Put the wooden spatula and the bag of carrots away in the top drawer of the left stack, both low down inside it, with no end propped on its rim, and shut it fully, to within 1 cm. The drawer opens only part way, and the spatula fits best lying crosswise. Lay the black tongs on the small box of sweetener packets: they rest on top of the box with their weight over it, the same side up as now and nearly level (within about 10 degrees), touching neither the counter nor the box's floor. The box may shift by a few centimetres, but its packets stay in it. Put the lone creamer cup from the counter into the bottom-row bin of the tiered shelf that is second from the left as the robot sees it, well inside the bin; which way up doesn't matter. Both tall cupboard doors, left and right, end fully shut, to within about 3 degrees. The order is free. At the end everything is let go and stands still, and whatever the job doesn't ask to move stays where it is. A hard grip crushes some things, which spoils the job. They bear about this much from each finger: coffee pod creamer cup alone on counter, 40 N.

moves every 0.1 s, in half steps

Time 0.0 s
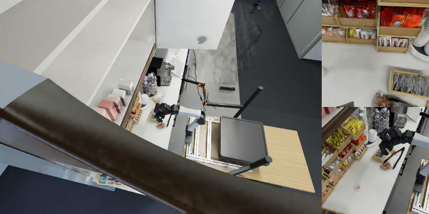C558 R492817424429568515521500598074

R510512507504488493462
R520526516508474486462
R531538523512464479476
R540550522513456470500
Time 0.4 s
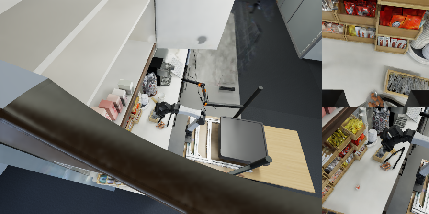C558 R494818428429569513513494599033

R544560515512452464507
R544568513513448462500
R546566513513448462500
R546560513512448464500
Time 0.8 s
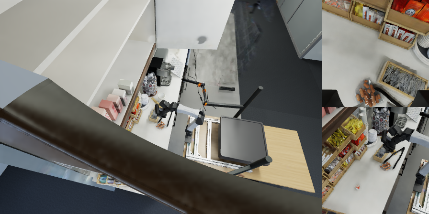C558 R499824432438578505490486599035

R548560514512448464500
R548560514510448463500
R548558516510448465500
R548558516510448465500
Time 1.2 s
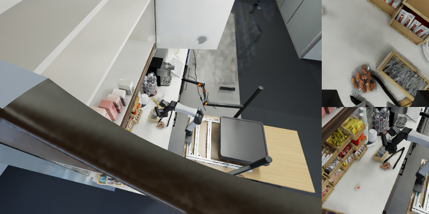C558 R504831436450586498467483593035

R548556516512448466500
R549556516512448466500
R551558517510450465500
R555562520510450463500
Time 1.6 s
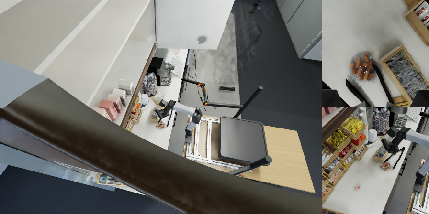C558 R508836440460592495445481581035

R557566520511450460500
R559566521511450460500
R559564521511452460500
R560562523513452460500
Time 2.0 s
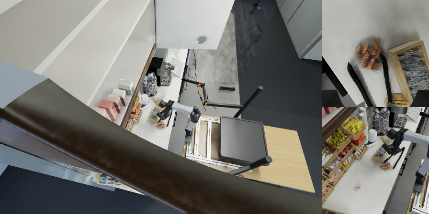C558 R513843443475597494426485565035

R548548516509464469500
R546544515506466471500
R542542514506470473500
R544544513506470471500
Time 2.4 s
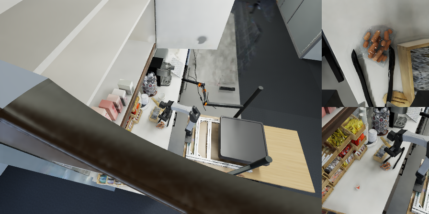C558 R517847446484599496415488552035

R538540507503478474500
R536534506502480478500
R534532505502482480500
R534534505502484480500
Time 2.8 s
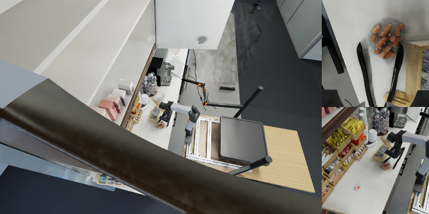C558 R520849448491600498410492544035

R532532505502484480500
R531532507502484480500
R529532506502484480500
R526530503501488482500
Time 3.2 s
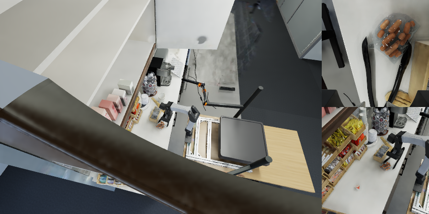C558 R522851449495600500407496537035

R522524502500492485500
R519522499499494487500
R518520497499496489500
R518520497497498489500
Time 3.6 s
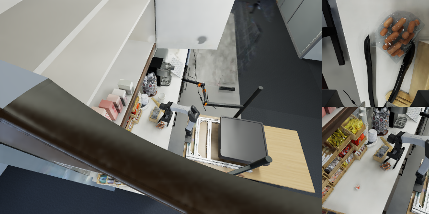C558 R522852449497600501406497535035

R518520497496498491500
R513516498498498491500
R511510497498500493500
R504504499
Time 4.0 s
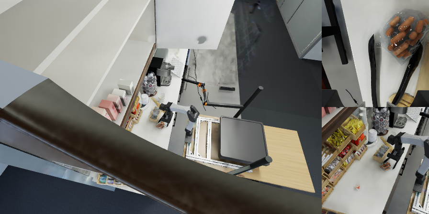C558 R524854449501600500406501534035

hold
hold
hold
hold
R510520517500498500500
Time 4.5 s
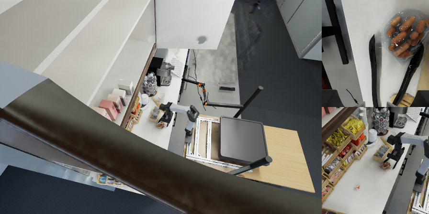C558 R524854449501600500406501534035

R516542538500496500500
R521558550500494500500
R508548544501492502500
R491542531504490507500
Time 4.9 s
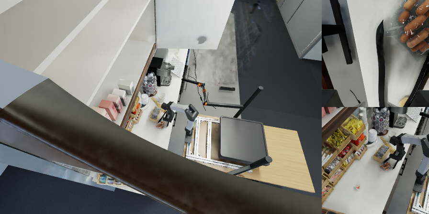C558 R530862454505600497406506535035

R483538522506490510500
R485540516506492508500
R485538515504496507500
R485530515504498507500
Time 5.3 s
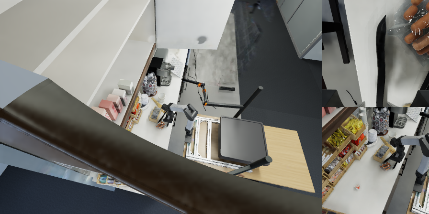C558 R530869455504600498405505532035

R485522515504498507500
R486520513504498507500
R488520511503498505500
R491520510
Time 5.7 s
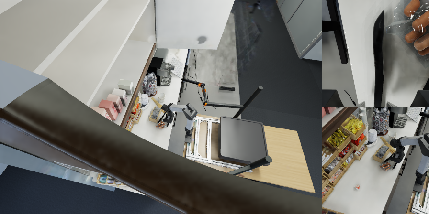C558 R529872457503600498405504531035

R491520508
R491514508
R492508506
R492502506503500505500
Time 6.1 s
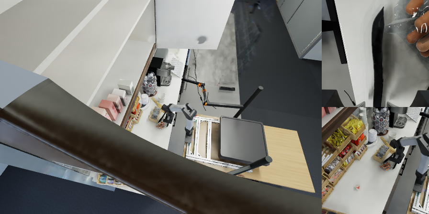C558 R529873457503600498405503531035

R492502506
R495502505
R495502505
R495502503
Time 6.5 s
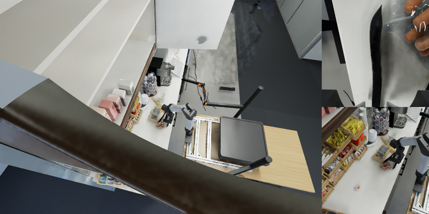C558 R528874457502600499405502531035

R496500501
hold
hold
hold
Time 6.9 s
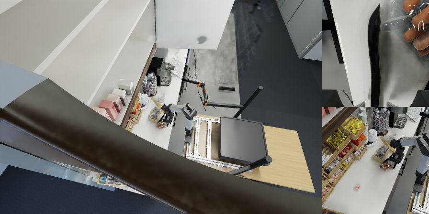C558 R528874458501600500405502531035

hold
R501500498500498500464
R501500498500498500464
R500498500500500500479
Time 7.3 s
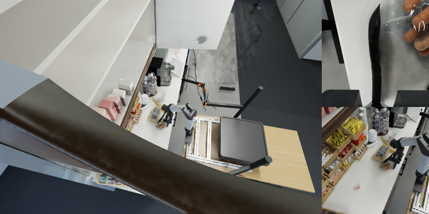C558 R528874458502600499405502531010

R498498499499500502490
R498498499499500502490
R500498500500500500490
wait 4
R502454501
R506410500
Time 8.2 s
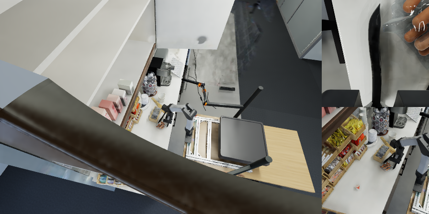C558 R529872457502600499405503531010

R486376504501504502490
R466364509503510503490
R445408505500518500490
R437456496495524495490
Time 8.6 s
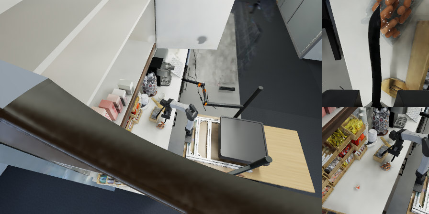C558 R521852461496600504406495534010

R434498492491526489490
R431512495491530489490
R429502501493532494490
R429494503497530497490
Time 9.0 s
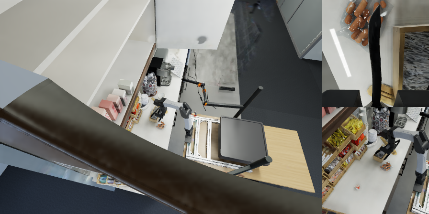C558 R508853462500600501411500545010

R444494501499526498490
R461510497497520495490
R475522493497516495490
R479526494497514495490
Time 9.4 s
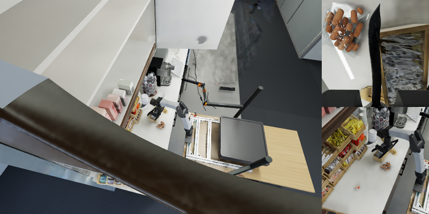C558 R502854463501600500415500552010

R478524496499512498490
R473518499500508500490
R473516501500508500490
R470516502501506502490
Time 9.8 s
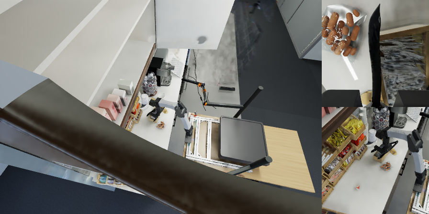C558 R501857463502600499417502555010

R470516502501506502490
R473516501501506502490
R475512501
R477510502
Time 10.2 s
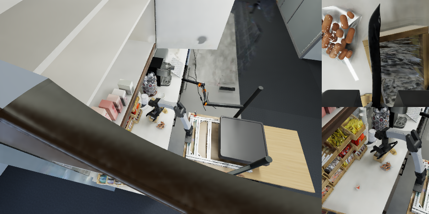C558 R499858463502600499418503557010

R479506500
R481504501
R481504501
R481504501
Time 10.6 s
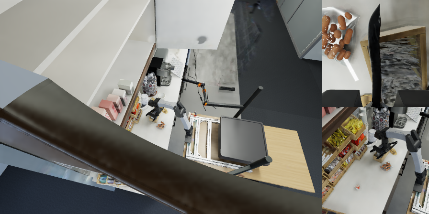C558 R498858463502600500418502557010

R485506500
R492504500
hold
hold
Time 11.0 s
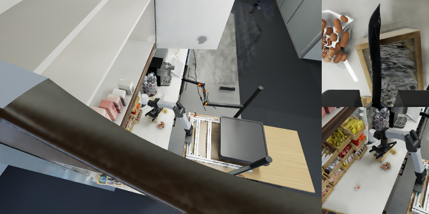C558 R497859463501600500418501558010

hold
hold
hold
R502500501500500500540
R502500501500500500540
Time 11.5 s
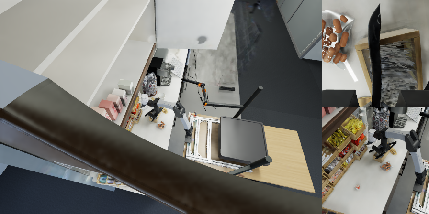C558 R497859463501600500418501558026

R500494500498500499540
R502492499498500499521
R508450488498502501500
R520410474495504505500
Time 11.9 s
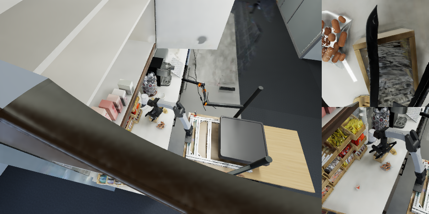C558 R496856463500600500419500558057

R511412447487510515500
R500424421480514526500
R501448423481512524500
R495472415478514525500
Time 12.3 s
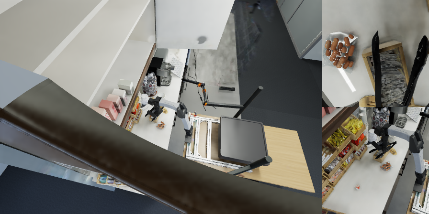C558 R494846455488599495422494562057

R488488411475518528500
R489494430478516525500
R477482427479518531500
R469476425479520538500
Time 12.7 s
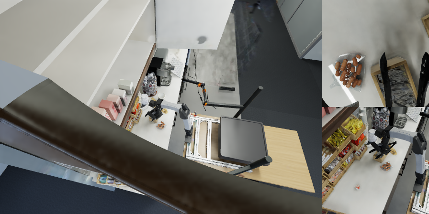C558 R492847444477596486428493569057

R477480435482518532500
R473478428482518534500
R468480424479520538500
R474484438482518532500
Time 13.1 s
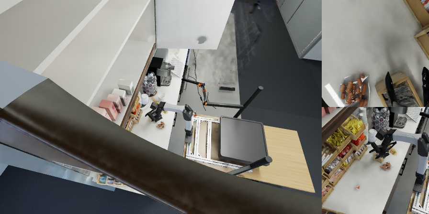C558 R489846434462591481435489575057

R472484432480518534500
R464484428479520538500
R472488436482518532500
R470488429480518534500
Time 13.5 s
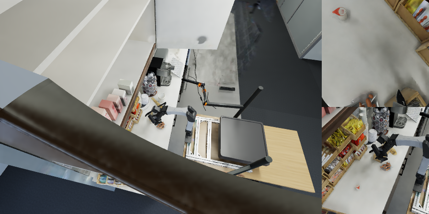C558 R485846423449583477443488581057

R464488429479520538500
R469490439482518534500
R467492432481518536500
R461492431480520540500
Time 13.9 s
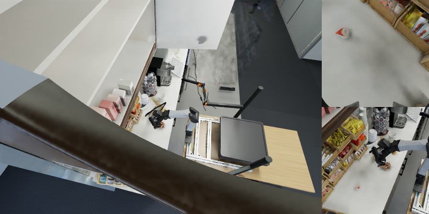C558 R481848412437573474450487586057

R468492439481520536500
R466494438481522536500
R461494441483526539500
R465494442483524539500
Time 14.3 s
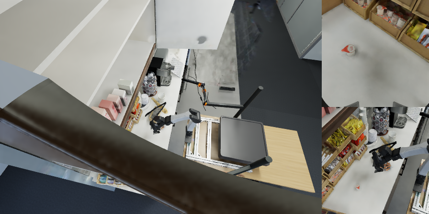C558 R478852399426561473458489590057

R465498440481524538500
R460496443480526540500
R460498445482526541500
R463508442481526538500
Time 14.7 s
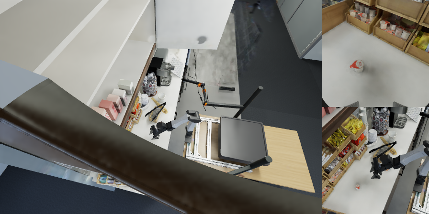C558 R474856387416547473465491593057

R466512445479528536500
R467508449479526536500
R473494471483522531500
R476486483485522529500
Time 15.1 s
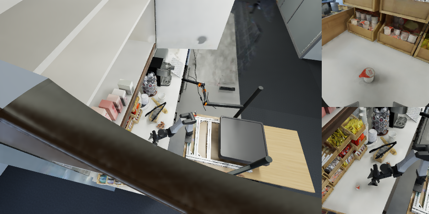C558 R470861377409536477473495596057

R479482486488520528500
R485492481489518524500
R494502484491514516500
R498502493492512512500
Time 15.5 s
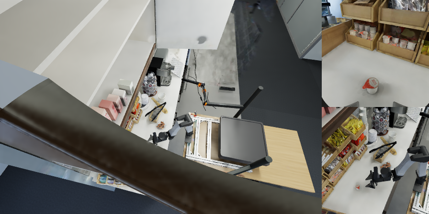C558 R467861372405525480479497598057

R498498499492512512500
R499500498493510510500
R502504494495510509500
R504506495496508507500
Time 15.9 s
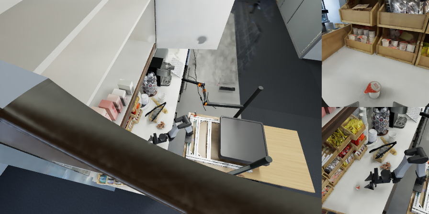C558 R466861370404520483482498598057

R503504497496508507500
R503500503496506505500
R504500507497506503500
R506498510
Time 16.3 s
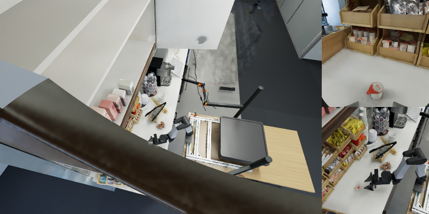C558 R465861369403518484483500599057

R506500508
R506502508
R508504509
R508504509
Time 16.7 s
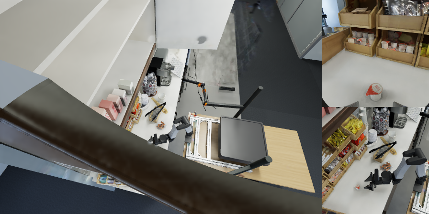C558 R465861369403517485484500599057

R507504506
R503500503
hold
hold
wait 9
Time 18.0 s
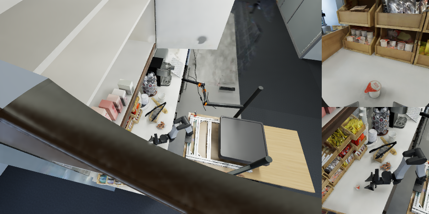C558 R466862370403518485485500599057

hold
hold
hold
hold
R479522494
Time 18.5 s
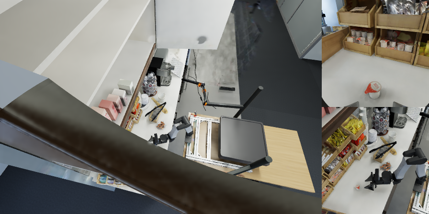C558 R466862370403517485485500599057

R461540491
R446554487
R455548491
R459532492
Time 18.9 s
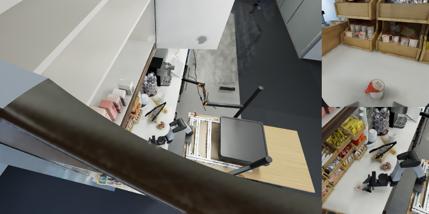C558 R461869368403519486485499599057

R455518496
R452516495
R459522497
R469526499
